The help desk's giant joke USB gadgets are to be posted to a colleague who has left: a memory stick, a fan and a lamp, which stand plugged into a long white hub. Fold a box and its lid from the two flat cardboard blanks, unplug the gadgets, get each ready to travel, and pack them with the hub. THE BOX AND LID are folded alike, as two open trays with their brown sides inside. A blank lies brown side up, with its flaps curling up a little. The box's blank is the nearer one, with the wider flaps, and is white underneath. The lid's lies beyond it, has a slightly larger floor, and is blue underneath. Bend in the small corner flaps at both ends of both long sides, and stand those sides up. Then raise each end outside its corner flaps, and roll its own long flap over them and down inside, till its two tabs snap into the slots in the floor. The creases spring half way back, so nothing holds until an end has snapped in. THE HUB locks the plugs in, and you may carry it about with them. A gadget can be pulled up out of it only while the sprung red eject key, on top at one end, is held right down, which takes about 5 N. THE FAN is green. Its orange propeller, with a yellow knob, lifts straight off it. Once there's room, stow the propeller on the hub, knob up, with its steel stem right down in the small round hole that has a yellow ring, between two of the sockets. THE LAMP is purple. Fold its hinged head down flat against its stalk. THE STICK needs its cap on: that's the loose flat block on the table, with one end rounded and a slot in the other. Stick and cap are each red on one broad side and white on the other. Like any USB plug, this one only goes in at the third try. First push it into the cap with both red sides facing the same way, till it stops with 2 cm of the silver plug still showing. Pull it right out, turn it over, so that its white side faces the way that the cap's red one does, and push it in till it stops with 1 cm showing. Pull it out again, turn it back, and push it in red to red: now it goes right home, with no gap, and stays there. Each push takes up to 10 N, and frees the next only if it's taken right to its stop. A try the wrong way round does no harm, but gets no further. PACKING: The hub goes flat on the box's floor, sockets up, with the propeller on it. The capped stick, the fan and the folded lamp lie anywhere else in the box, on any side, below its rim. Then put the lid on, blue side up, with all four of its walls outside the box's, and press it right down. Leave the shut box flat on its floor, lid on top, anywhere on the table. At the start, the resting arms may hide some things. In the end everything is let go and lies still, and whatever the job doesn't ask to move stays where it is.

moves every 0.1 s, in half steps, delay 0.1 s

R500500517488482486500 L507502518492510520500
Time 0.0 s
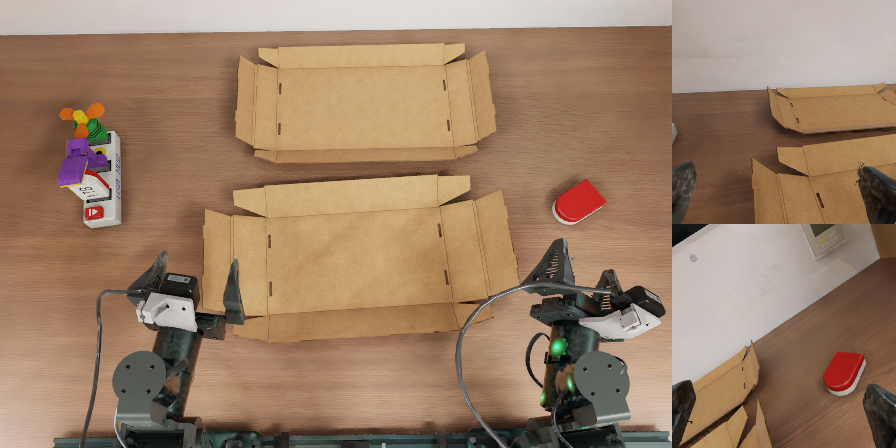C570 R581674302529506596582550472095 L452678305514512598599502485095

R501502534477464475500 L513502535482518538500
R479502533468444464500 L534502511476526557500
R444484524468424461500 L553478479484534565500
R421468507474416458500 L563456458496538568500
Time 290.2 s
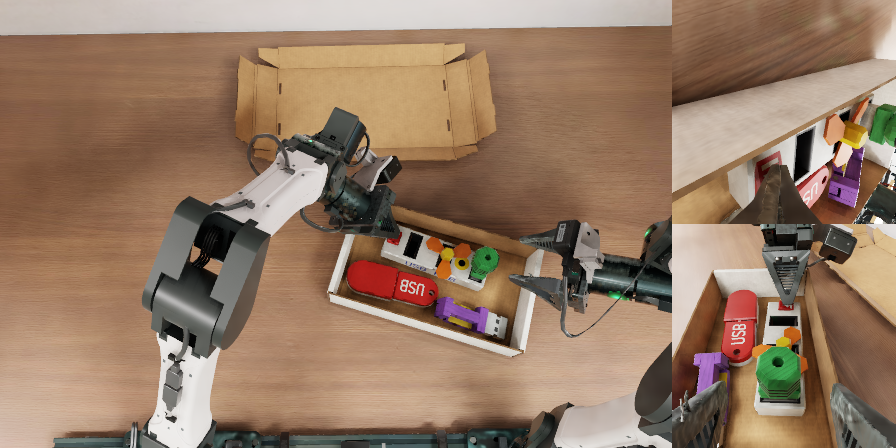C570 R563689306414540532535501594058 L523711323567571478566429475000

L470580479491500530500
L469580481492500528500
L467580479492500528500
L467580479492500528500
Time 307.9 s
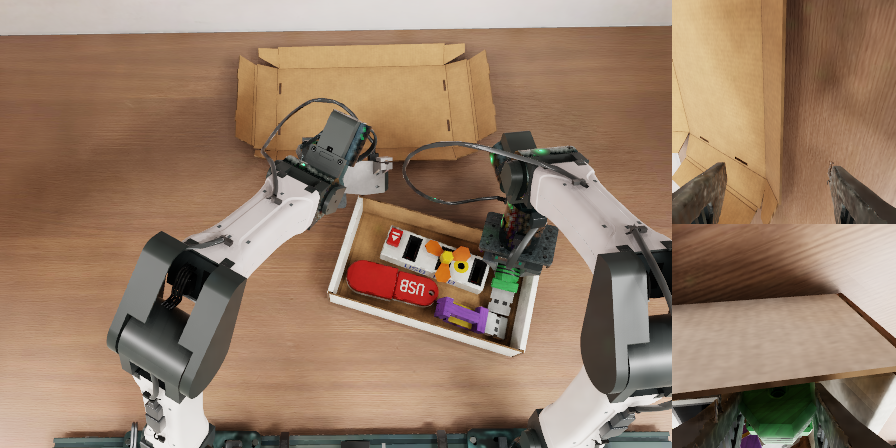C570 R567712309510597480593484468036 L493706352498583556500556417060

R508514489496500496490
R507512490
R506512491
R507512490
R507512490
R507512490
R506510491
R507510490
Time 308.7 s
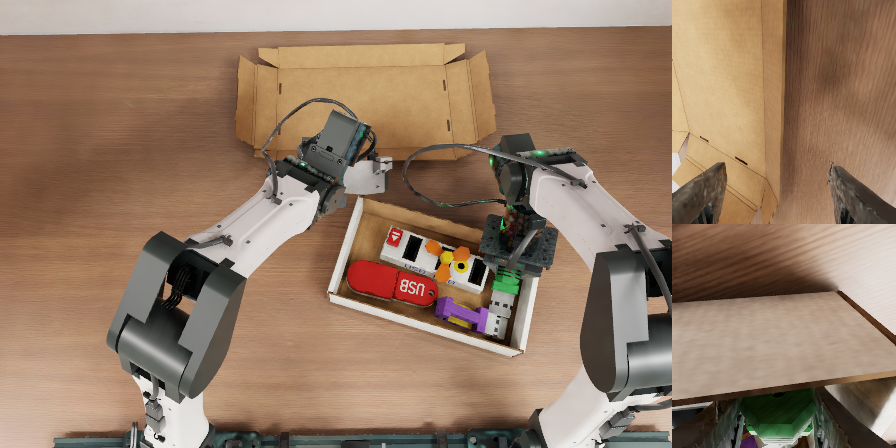C570 R567713309510597480593483468036 L493706352498583556501556417060

R507508493
R506508494
R506506494
R506506494
R506506494
R506506494
R506506494
R504506496
R503504497
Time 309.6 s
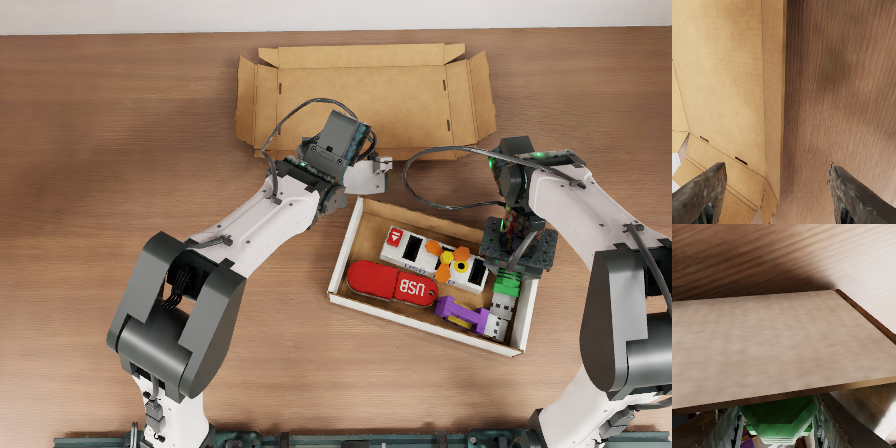C570 R568714308511597479593482468036 L493706352498583556501556417060

R503504497
R503504497
R503508497
R503512497
R503512497499500499514
R503510497499500499509
R501506496499500499505
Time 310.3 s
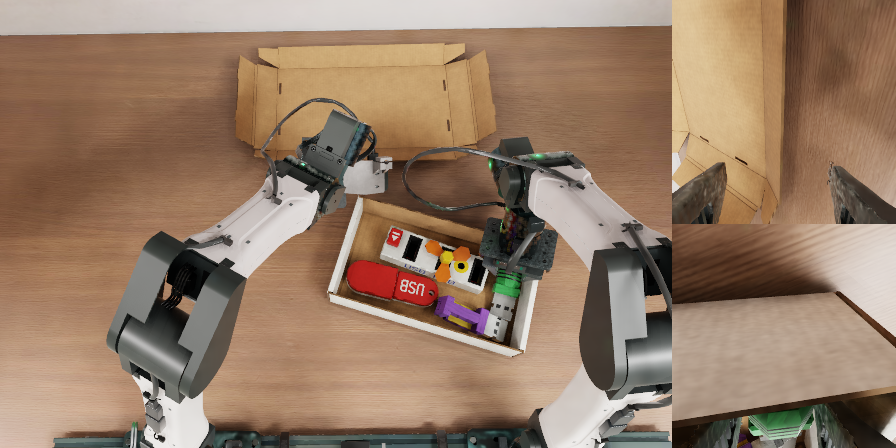C570 R568714308512597479593482468043 L493706352498583556501556417060

R503504497
R503504497
R503504497
R499476496
R494450494
R489428500
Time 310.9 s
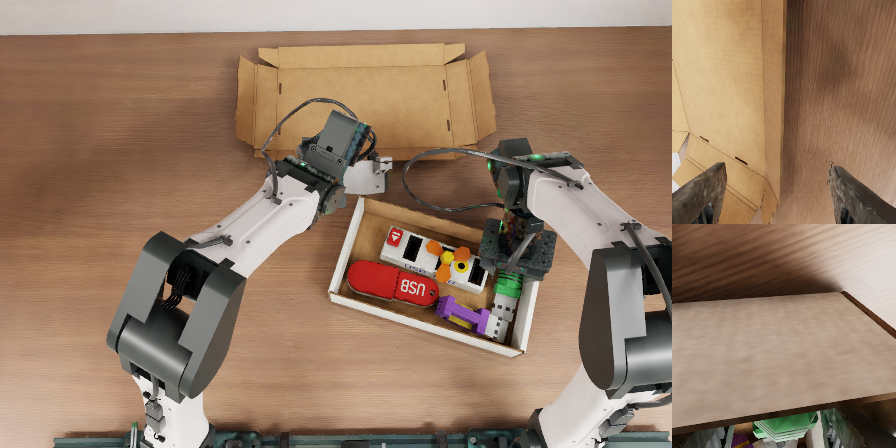C570 R567714307512597477593481469045 L493706352498583556501556417060

R485410516508502500500
R469416529523500502500
R457428530531500502500
R440446528541502504500
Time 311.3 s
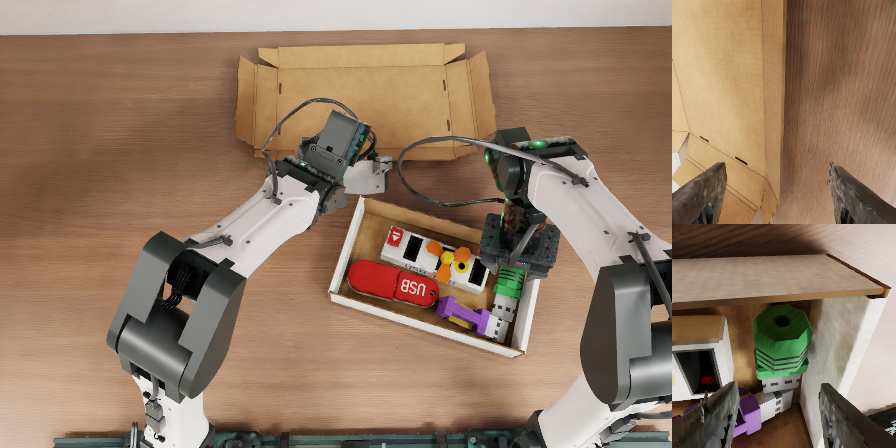C570 R565705306513596477593480470045 L493706352498583556501556417060

R427458530548504505500
R425470525547504506500
R437480511535506504500
R451486508528508502500
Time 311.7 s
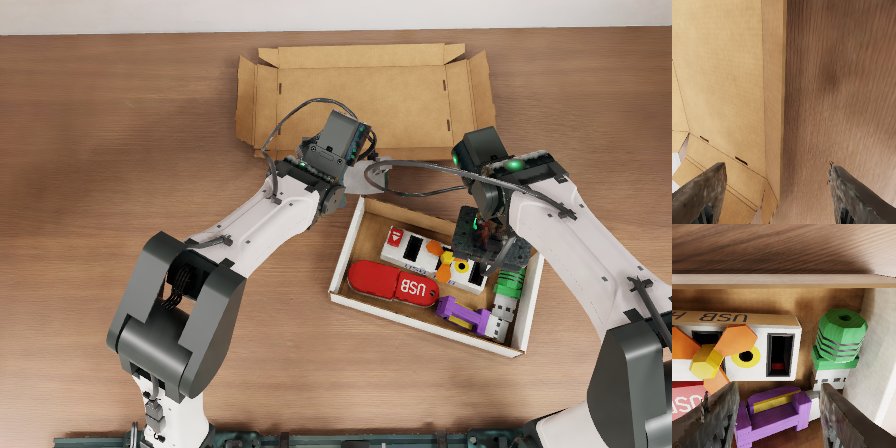C570 R553699310511599500594490469045 L493706352498583556501556417060

R473488505521508501500
R479484505518508501495
R479484507518506501495
R476484507520504502500
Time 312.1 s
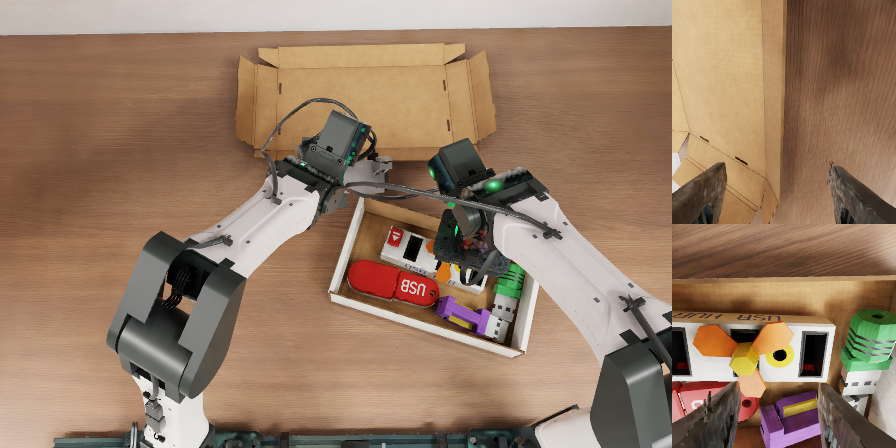C570 R547700311510599510594493466042 L493706352498583556501556417060

R480484506518504501500
R483482506516504501500
R485482507516502501500
R485484507517502503500
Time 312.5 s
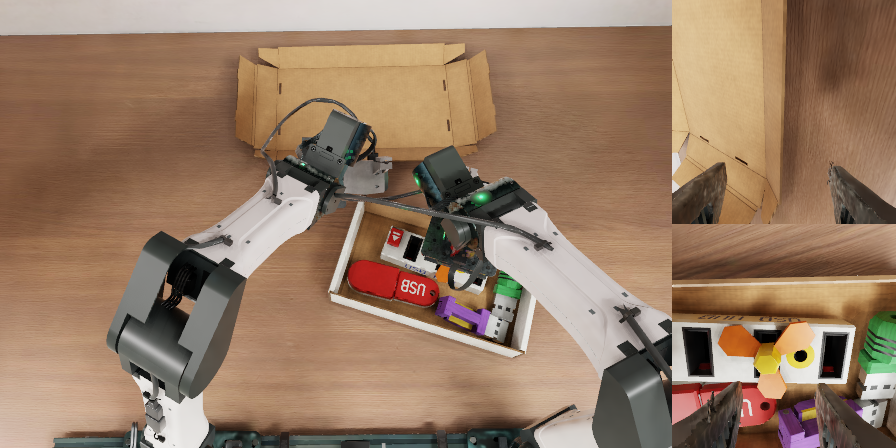C570 R543699312510598516594496465041 L493706352498583556501556417060

R485484505516502501500
R490484504511502503500
R496484504509502503500
R499484504507502501500
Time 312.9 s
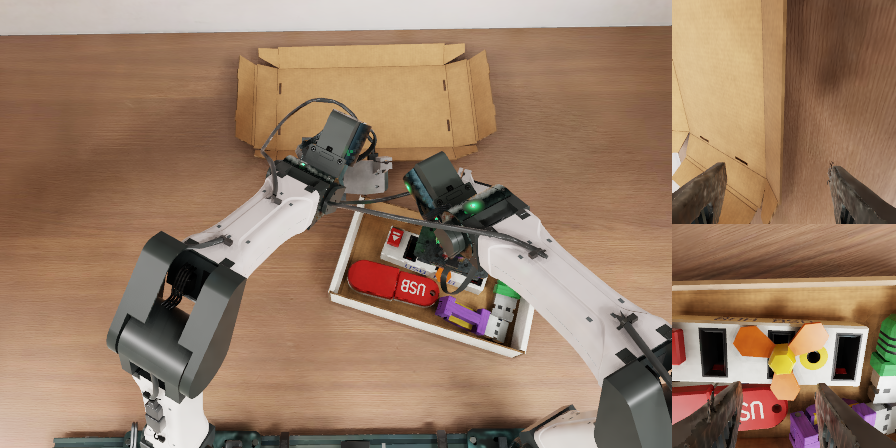C570 R541699312510597520594498465041 L493706352498583556501556417060

R500484503507502501500
R500484503507502501500
R497484503507500501500
R497486503506500503500
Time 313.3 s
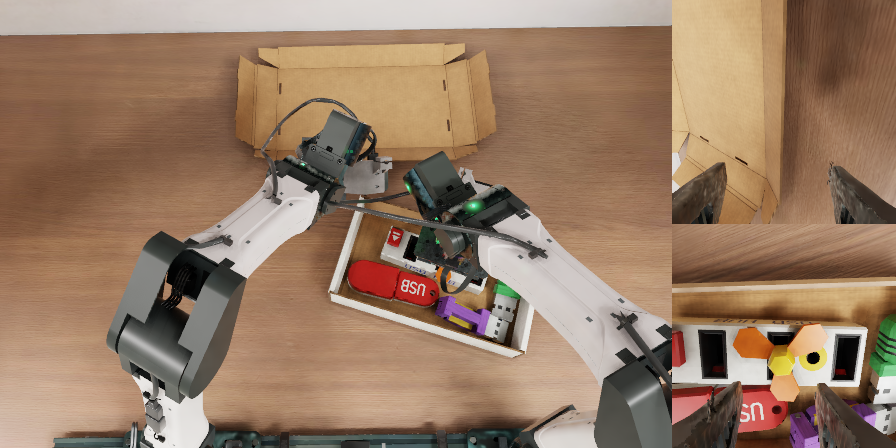C570 R541699313511597521593497464041 L493706352498583556501556417060

R497486503506500503500
R497486503506500503500
R497486503506500503500
R499486501506500503500
R497486503506500503500
R499486501
R499490501
R499490501
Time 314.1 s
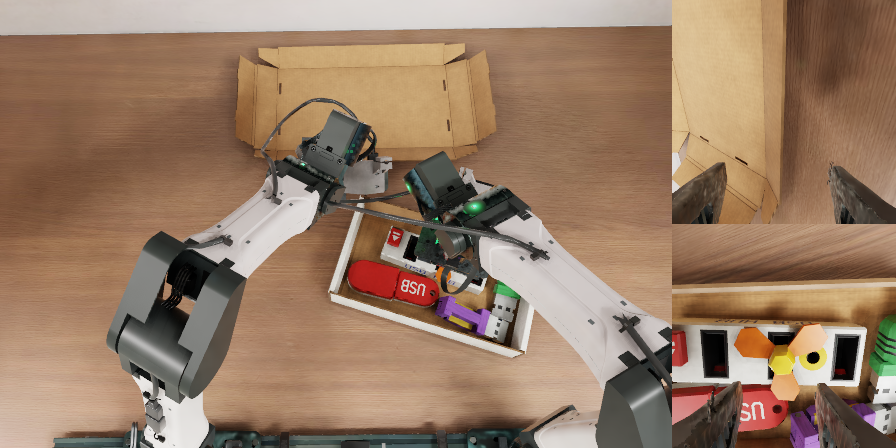C570 R541699313510597521593498464041 L493706352498583556501556417060

R499490501
R499490501
R499490501
R499492501
R499496501
hold
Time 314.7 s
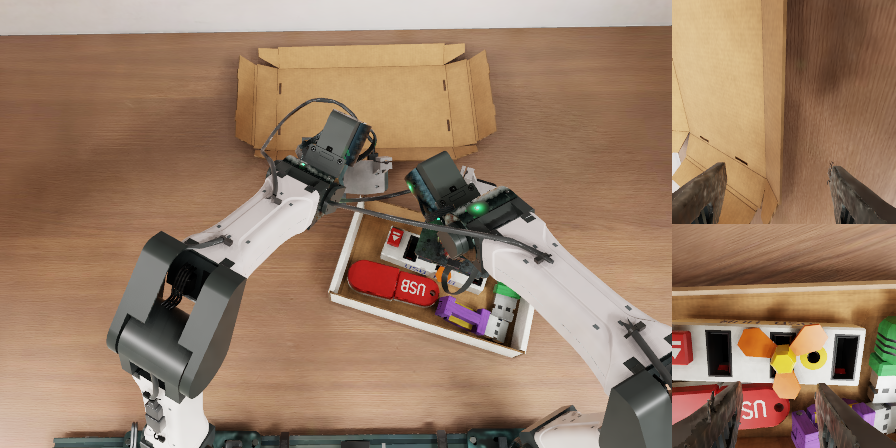C570 R541697313509597523593499464041 L493706352498583556501556417060

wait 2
R501512501500494500500
R503522503500488500500
R507532498499484499500
R507532498499480499500
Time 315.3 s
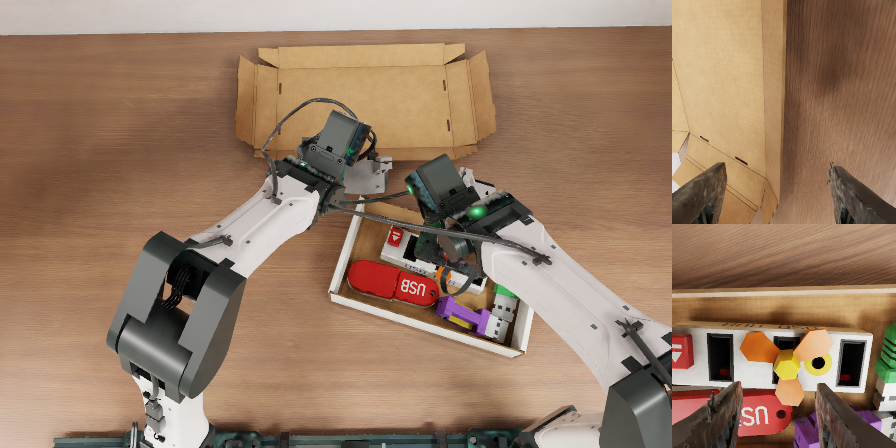C570 R541700313508597525594500466041 L493706352498583556501556417060

R506522497496484499500
R506518497496488499500
R504518501497492500500
R506518500496496501500
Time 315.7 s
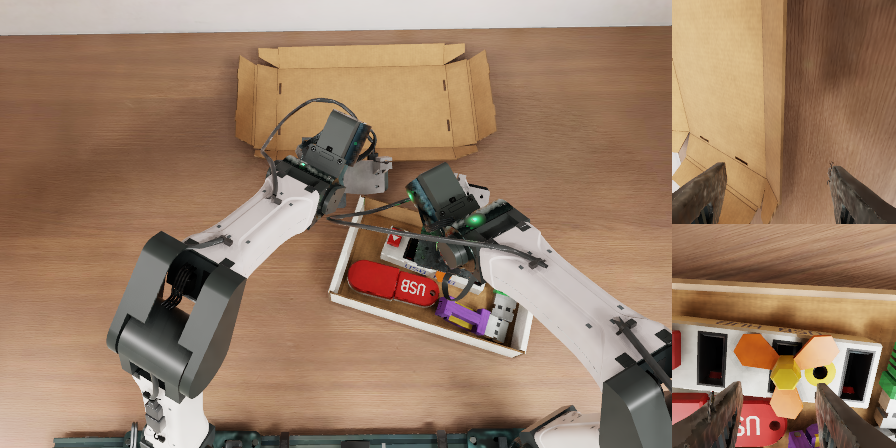C570 R541703313508596526596500473041 L493706352498583556501556417060

R506518500
R504522499
R504522499494498500500
R504524496493498499500
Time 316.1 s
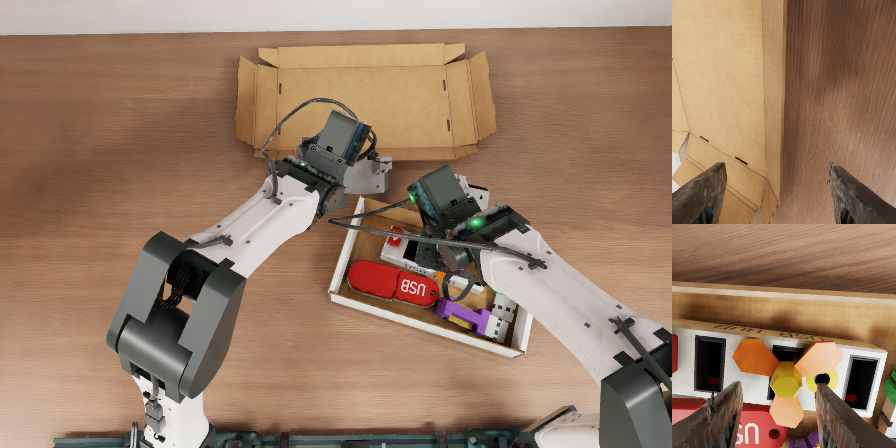C570 R541704314507596527596500473041 L493706352498583556501556417060

R504528499493498499500
R504528499493498499500
R504524496492498500500
R506518497493498499500
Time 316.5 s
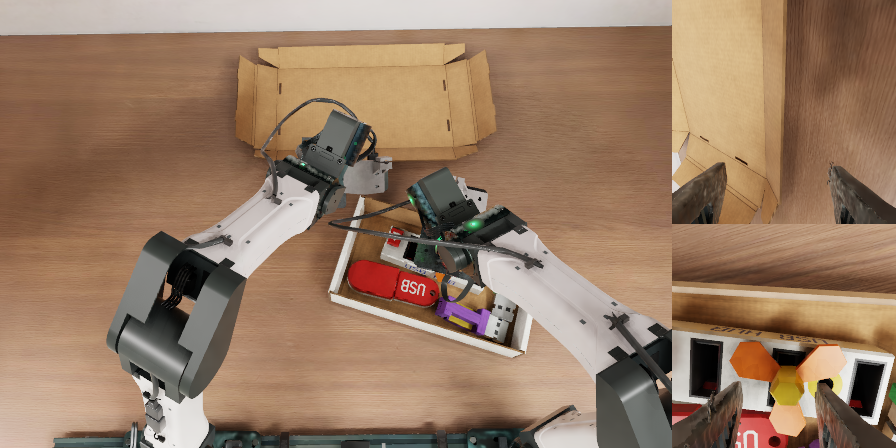C570 R541706314507596527596501473041 L493706352498583556501556417060

R506516497493496499500
R506516497493498499500
R506516497493498499500
R506516497493498499500
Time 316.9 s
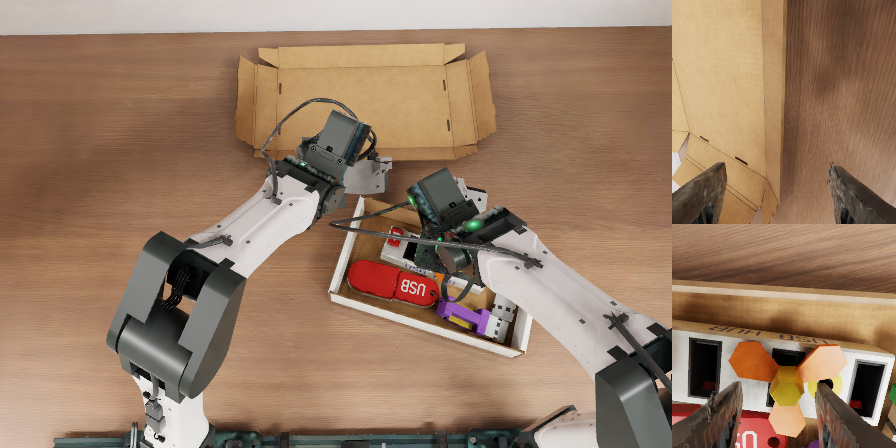C570 R541706314507596527596500473041 L493706352498583556501556417060

R506516497494498500500
R506516497493498499500
R504514496492498500500
R506514497493498499500
R506514497493498499500
R506514497493498499500
R506514497493498499500
R506514497493498499500
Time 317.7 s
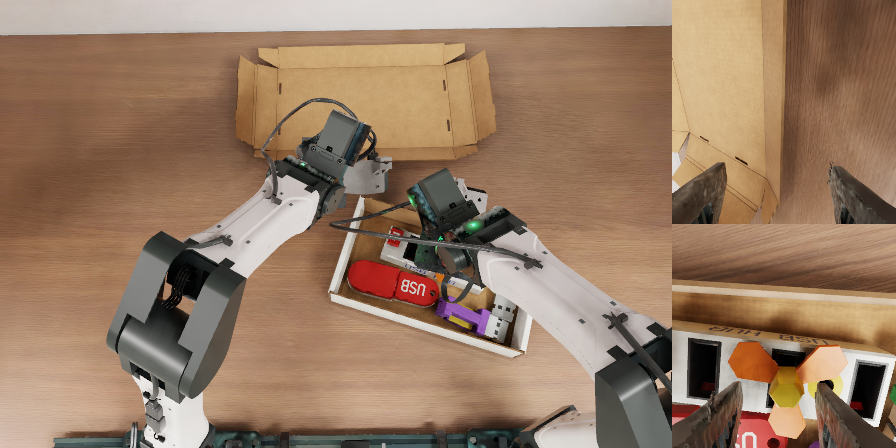C570 R541706314507596527596500473041 L493706352498583556501556417060

R503510497494498500500
R500506497
hold
hold
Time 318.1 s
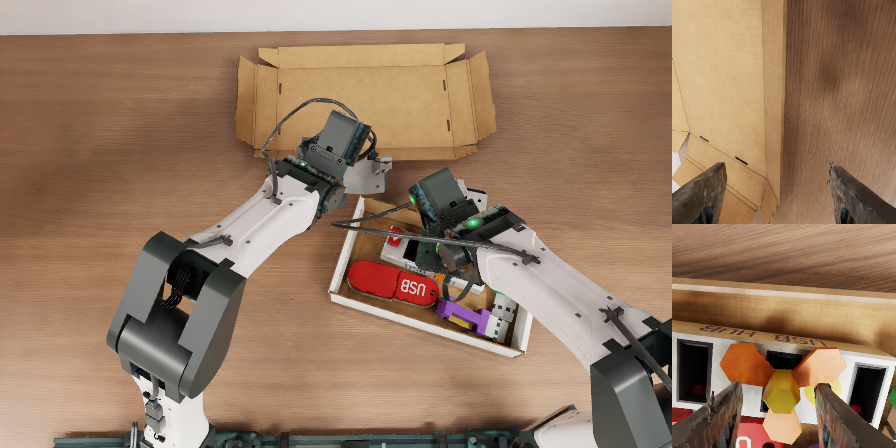C570 R542708314507597525597500474041 L493706352498583556501556417060

R500502497499500501495
R501502499499500501495
R501502499499500501494
R501502499497500500494
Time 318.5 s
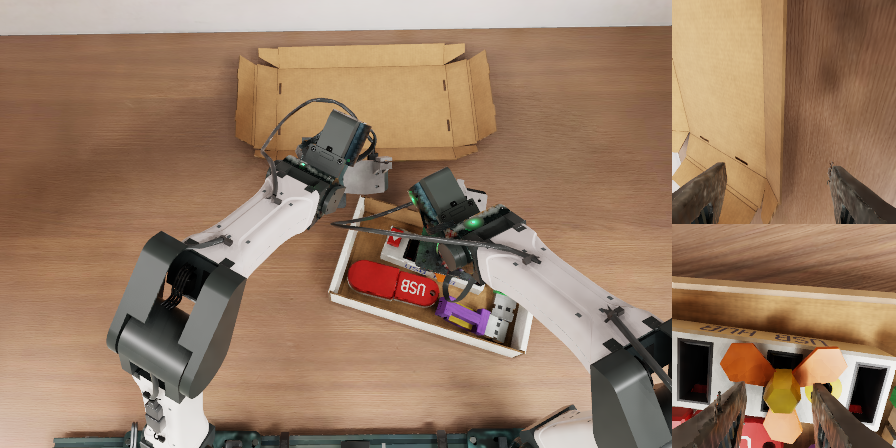C570 R542708314507597525597500474035 L493706352498583556501556417060

R499502499499500499494
R499500499500500500494
R500500500500500500494
R499498499500500500494
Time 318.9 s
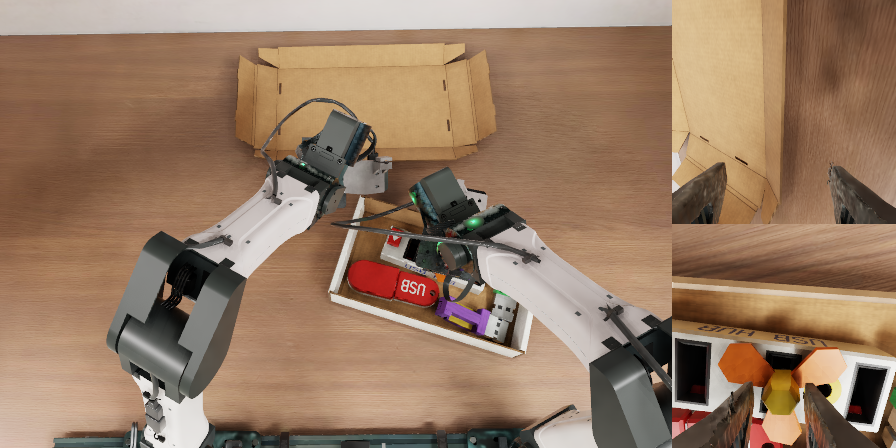C570 R542708314507597524597500474027 L493706352498583556501556417060

R499498499500500500494
R499500499500500500494
R499500499500500500494
R499498499500500500494
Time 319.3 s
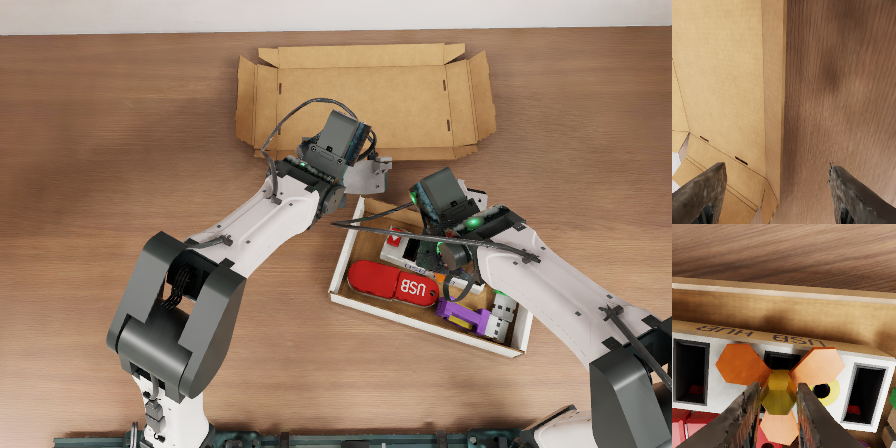C570 R542708314507597525597500474021 L493706352498583556501556417060

R499498499500500500495
R499500499500500500495
R499500499500500500507
hold
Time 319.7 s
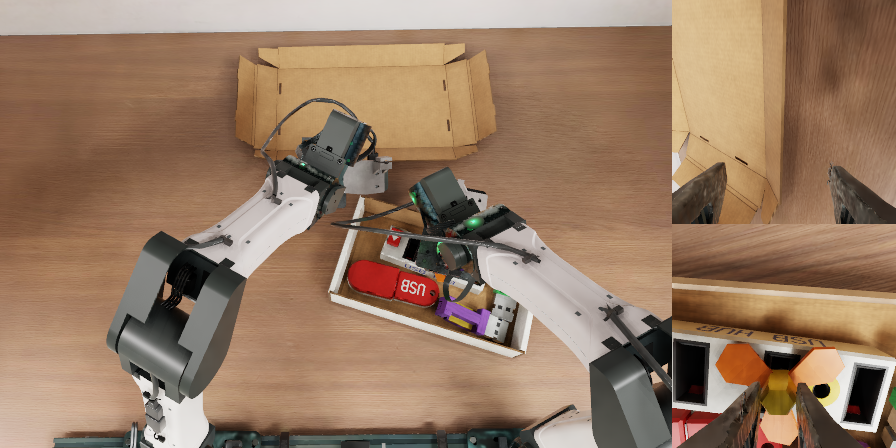C570 R542708314507597525597500474020 L493706352498583556501556417060

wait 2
R499484499
R499468499
R497454503
R497442509
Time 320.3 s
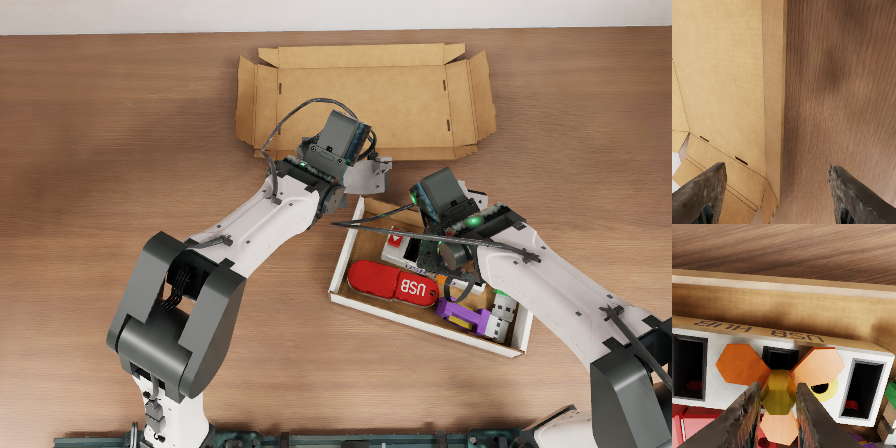C570 R542708312508597522597498474020 L493706352498583556501556417060

R504446513510506504500
R510454513514510503500
R514466511514512503500
R519472510513514501500
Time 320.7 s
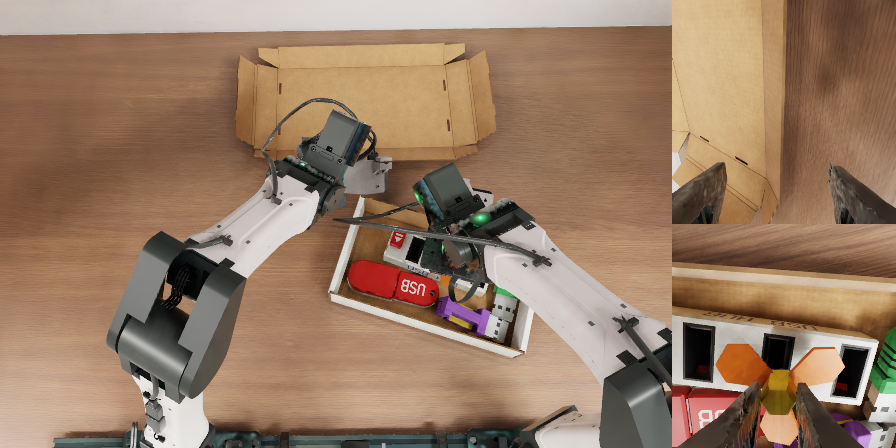C570 R543703311508597522596499473020 L493706352498583556501556417060

R523480502510514498500
R524486498507514498500
R525488497507514498500
R524488498507514498500
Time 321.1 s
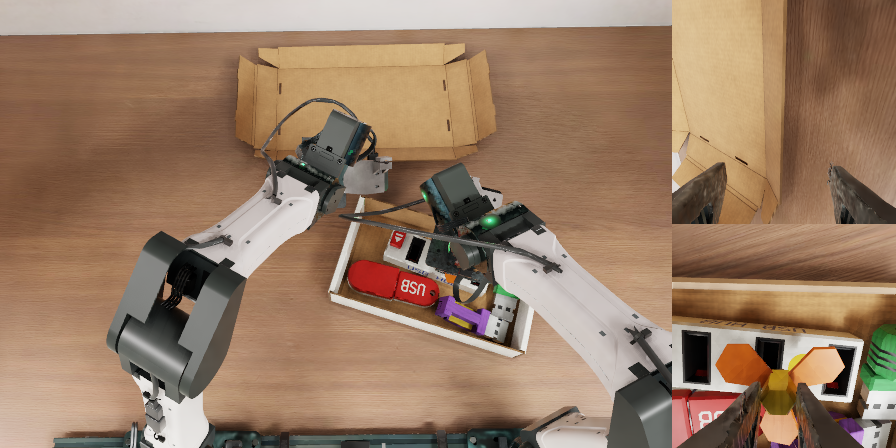C570 R545702311509597524595499469020 L493706352498583556501556417060

R517488500507510498500
R511488503507508498500
R510488504507506498500
R510488504507506498500
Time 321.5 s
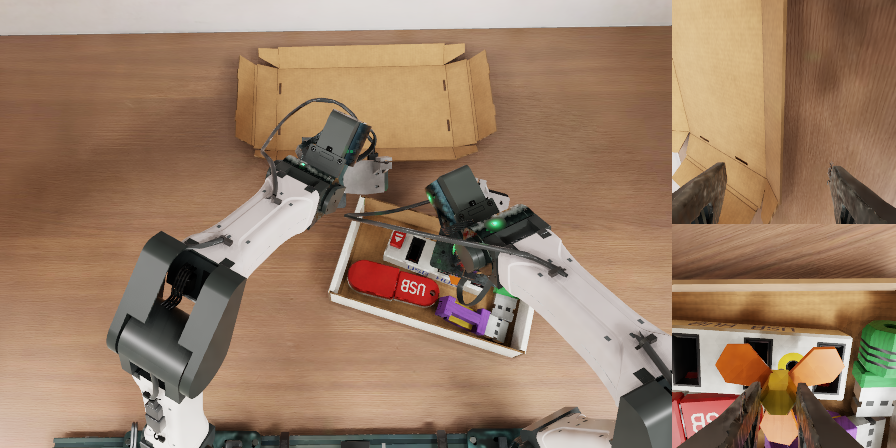C570 R547702311510597524594499467020 L493706352498583556501556417060

R507488504506506500500
R507488504506506500500
R507488504506506500500
R506488506506504500500
R507488504506504500500
R507488504506504500500
R507488504506504500500
R506488506506504500500
R506488506506504500500
R506490506506504500500
R507492504506504500500
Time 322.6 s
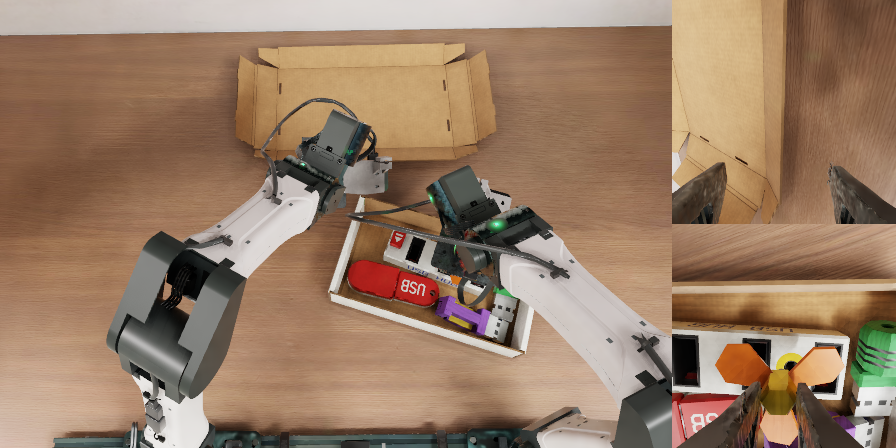C570 R547702311510596525594499466020 L493706352498583556501556417060

R506490503504504499500
R504492504504504499500
R503492506504504499500
R503492506
R503492506
R503492506
R503492506
R503492506
R501492504
R501492504
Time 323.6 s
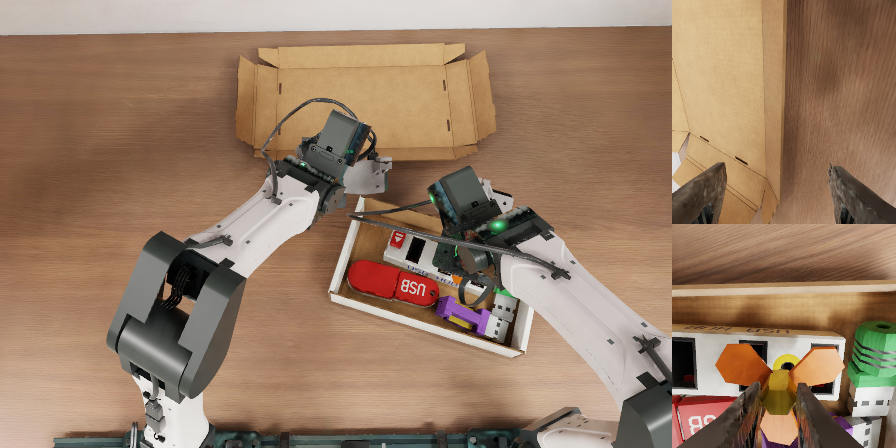C570 R548701311511596525594499465020 L493706352498583556501556417060

R499492504
R499492504
R499492504
R499494504
R497494503
R497494503
R499492504
R499492504
R501496501
R504498501
R507500501500502500500
R510502498
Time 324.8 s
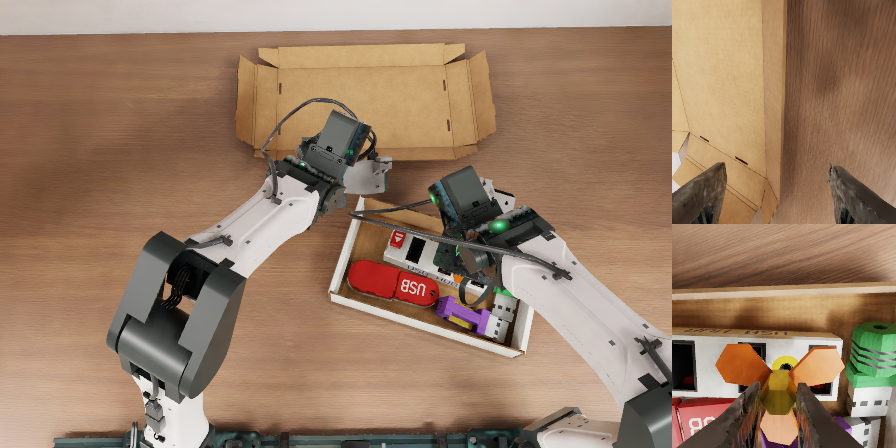C570 R548701311511596526593499464020 L493706352498583556501556417060

R506504497
R503504497
R503504497
R503504497
R503504497
R503504497
R503504497
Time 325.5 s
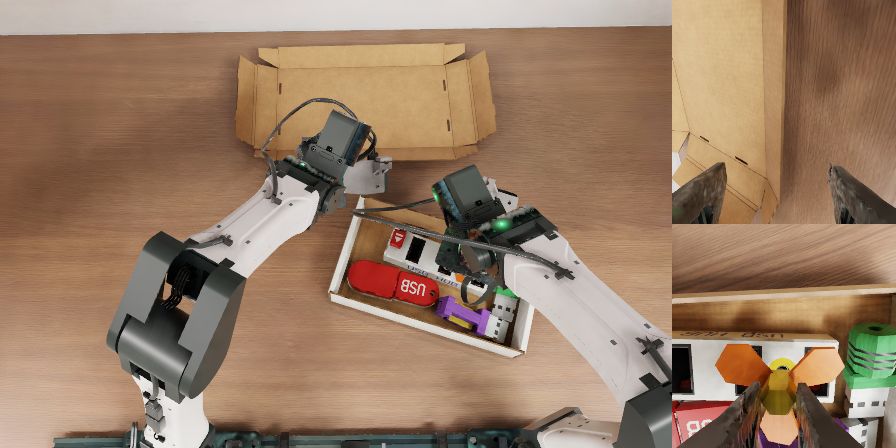C570 R549701311511596525593499463020 L493706352498583556501556417060

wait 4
R497504500499500499500
R499508501496500499500
R499514501494500497500
R499518501491500497500
R499522501491500497500
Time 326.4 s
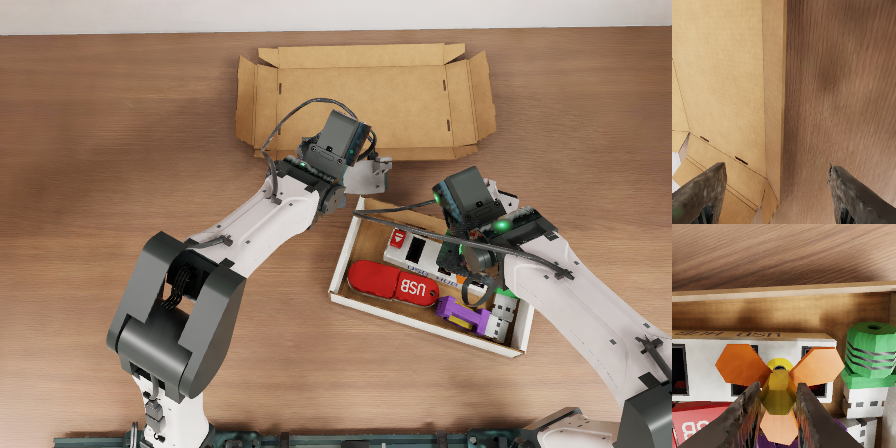C570 R550702311512596524593498463020 L493706352498583556501556417060

R497520503491500497500
R496514504494500497500
R496510504
R497512506499500501500
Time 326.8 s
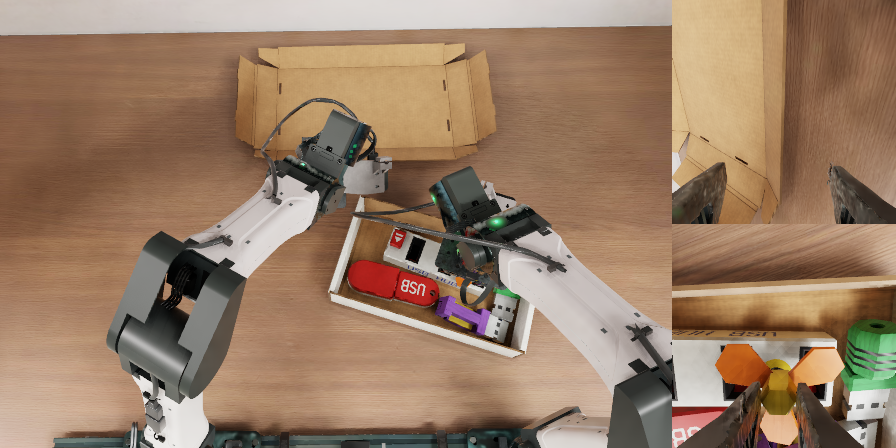C570 R550704310513597522593496463020 L493706352498583556501556417060

R497518506500500503500
R499520501
R500526492494498503500
R500532489496498504500
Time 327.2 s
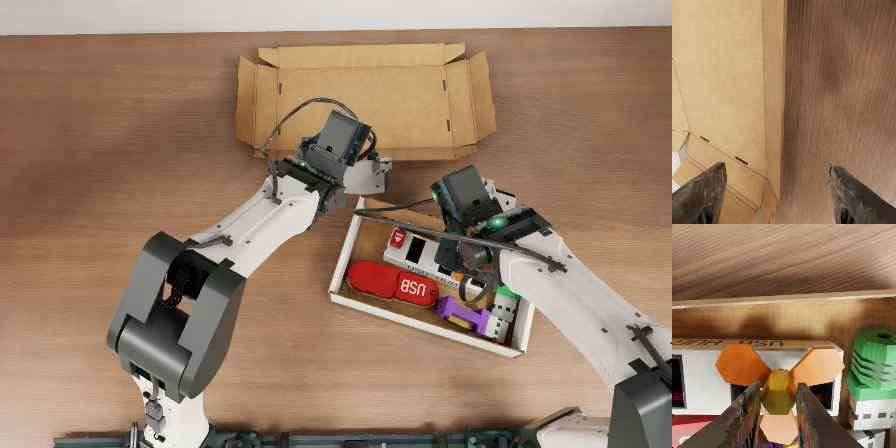C570 R549704313512596526593499462020 L493706352498583556501556417060

R501532487493498504500
R501532482490500502500
R500534480487500502500
R500532480487500502500
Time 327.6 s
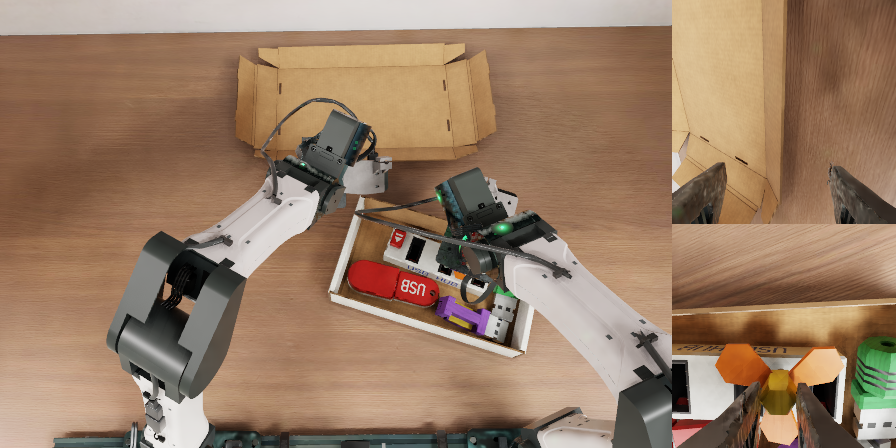C570 R550704313510595529593502463020 L493706352498583556501556417060

R500532480486500500500
R500532480486500500500
R500532480486500500500
R500532480486500500500
R500532480486500500500
R500526483486500500500
R500520486486500500500
R500516489487500502500
R500510492487500502500
R500504494489498500500
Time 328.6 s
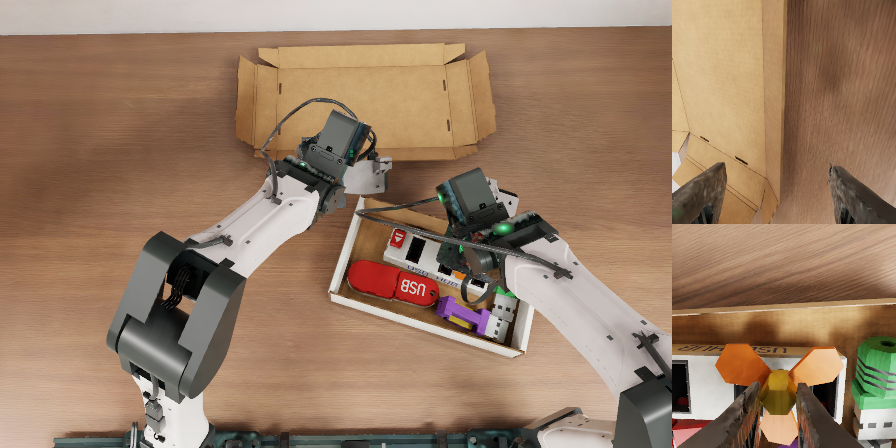C570 R550704313509595528593502462020 L493706352498583556501556417060

R497498497490498499500
R494492503492498500500
R493486510493498502500
R490488507501498504500
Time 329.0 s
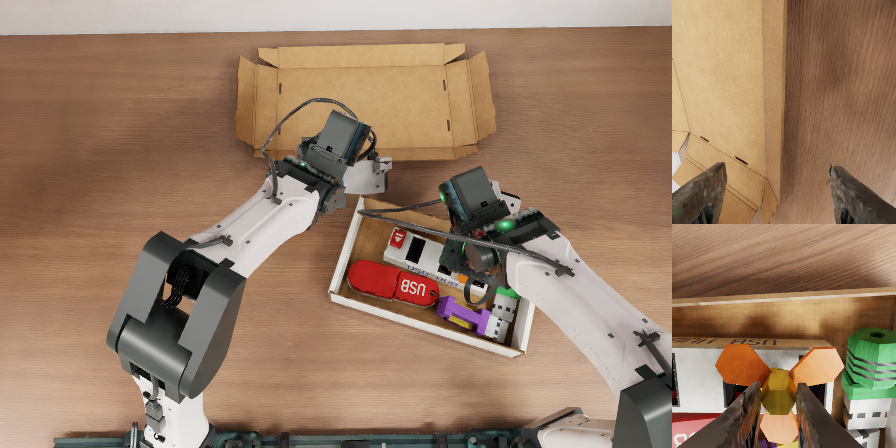C570 R551704312511596524593499462020 L493706352498583556501556417060

R490490502506498506500
R490494496507498507500
R491498486507498507500
R490502482507498507500
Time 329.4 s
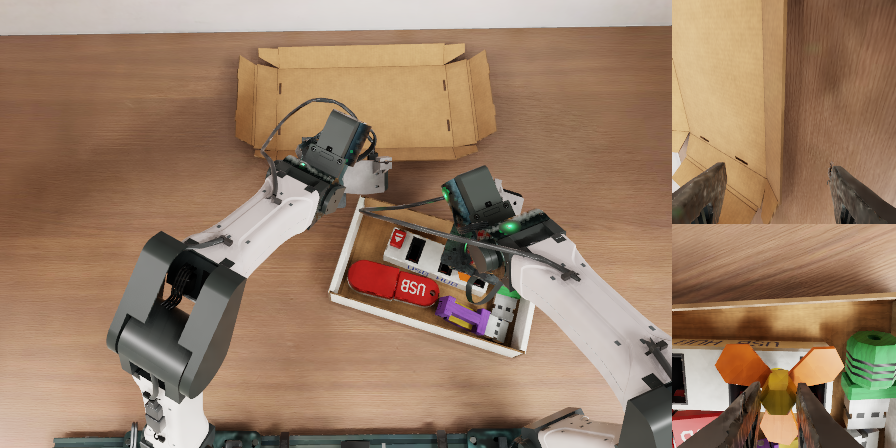C570 R551702312509596528593502462020 L493706352498583556501556417060

R491504480506498506500
R491502486
R490502493
R489502497
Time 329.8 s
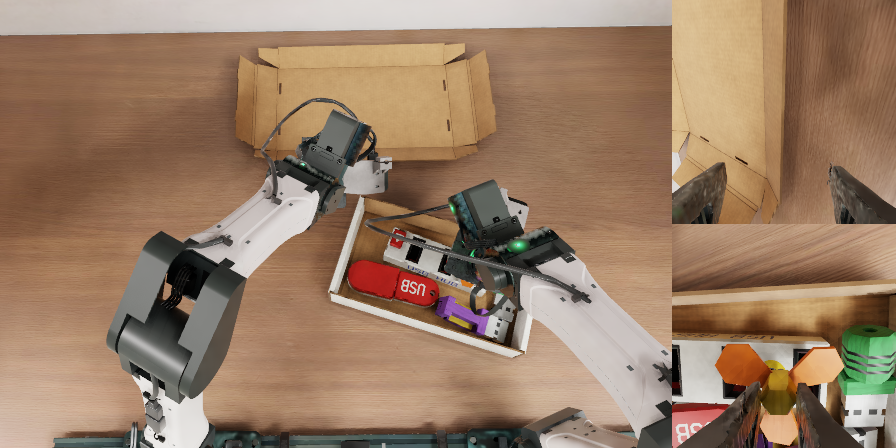C570 R552702310508595531593505463020 L493706352498583556501556417060

R489502497
R489502497
R489502497
R491502497
R491502497
R491502497
R491502497
R491502497
R493502499
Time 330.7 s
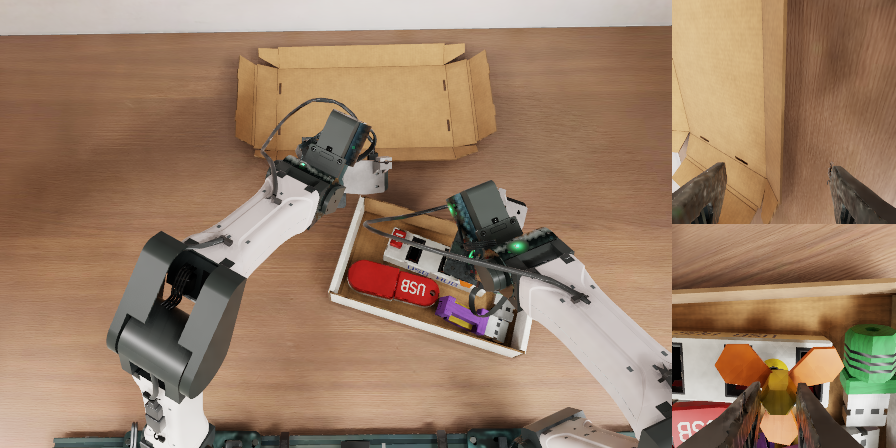C570 R551702310507595531593505463020 L493706352498583556501556417060

R496502499
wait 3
R497500500
R499498501
R497496503501500501500
R499494504
R499494504
R499494504
R499494504
R499494504
R499494504
R499494504
R499494504
R499494504
R499494504
R499494504
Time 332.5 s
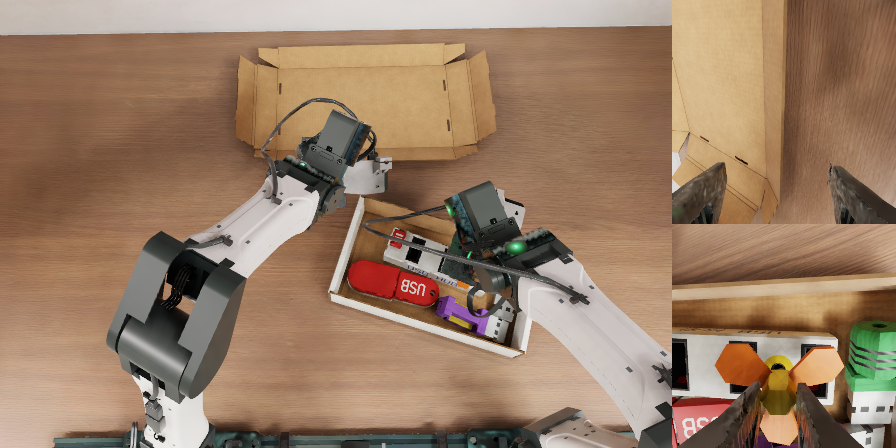C570 R550702310506595531593506463020 L493706352498583556501556417060

R499494504
R499494504
R500496503
R500496503
R500496503
R500496503
R500496503
R500496503
R500496503
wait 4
R500504500
R500510500497500497500
R500514500
R501518501493500496500
R501522501490500496500
